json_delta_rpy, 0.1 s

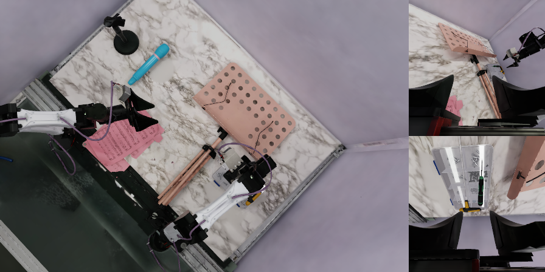R 382 -369 137, 0 10 -100, 100 -2 0, 60. L 308 65 201, 85 -51 -10, -34 -69 64, 87. Camera 326 -212 1408, 5 6 -100, 71 -71 -1

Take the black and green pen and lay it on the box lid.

{"left": {"grip": 1.00}}
